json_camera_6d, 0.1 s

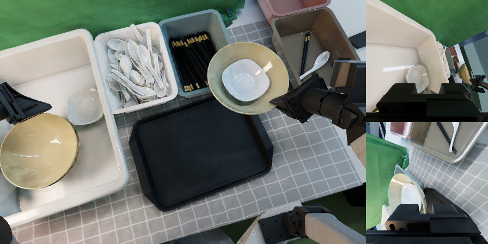R 244 -51 630, -26 -31 92, 59 70 40, 4. L -385 -38 659, 58 -46 67, 68 -18 -71, 16. Camera 766, -1 -30 -95
{"right": {"position": [0.244, -0.051, 0.630], "rotation": [0.767, -0.642, -0.001, 0.589, 0.703, 0.399], "gripper": 0.004}, "left": {"position": [-0.385, -0.038, 0.659], "rotation": [-0.443, -0.871, -0.210, 0.681, -0.175, -0.711], "gripper": 0.016}}

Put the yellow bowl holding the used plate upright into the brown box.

{"right": {"position": [0.278, -0.077, 0.637], "rotation": [0.838, -0.546, -0.027, 0.518, 0.778, 0.356], "gripper": 0.000}, "left": {"position": [-0.385, -0.038, 0.659], "rotation": [-0.443, -0.871, -0.210, 0.682, -0.175, -0.710], "gripper": 0.017}}
